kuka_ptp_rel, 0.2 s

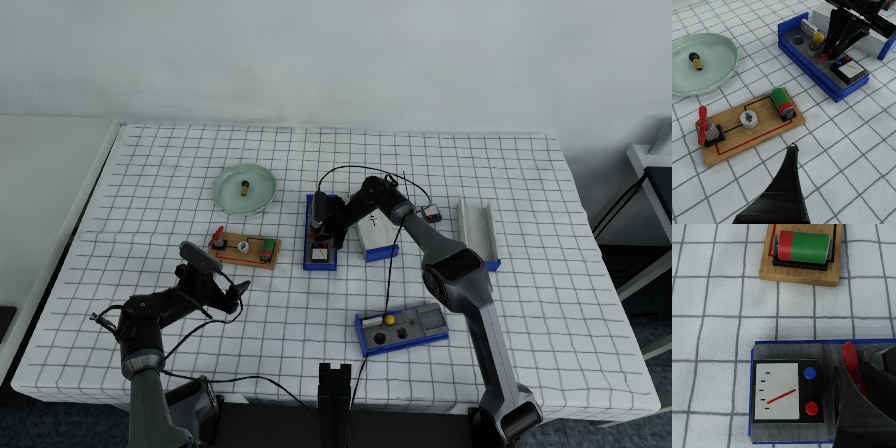R joints 29 138 -120 38 61 -76, 415 80 55, -3 60 -80, 100 4 0, 13. L joints 29 49 -27 -58 56 88, 233 247 169, 67 -41 -62, -53 -85 -2, 69. Camera -133 21 928, 55 2 -83, 5 -100 1

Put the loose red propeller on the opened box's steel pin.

R: PTP_REL {A1 -0.09, A2 0.41, A3 -0.91, A4 -0.07, A5 0.56, A6 0.11}
R: GRIP(7.0)
L: GRIP(70.0)
